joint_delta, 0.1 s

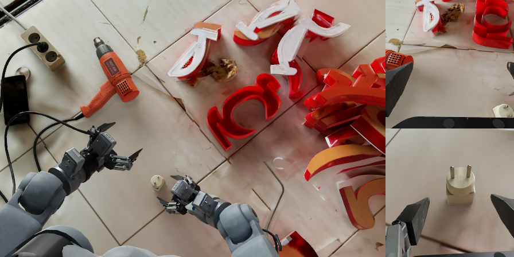R joints -55 79 -27 71 -9 -9 -33, 255 205 58, 3 76 -64, 100 -5 0, 72. L joints 116 -62 -49 -114 -23 8 17, 309 338 233, 80 -20 -57, -25 -97 -2, 101. Camera 111 34 1451, 24 13 -96, 49 -87 0

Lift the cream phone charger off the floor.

R503508498485499506503499
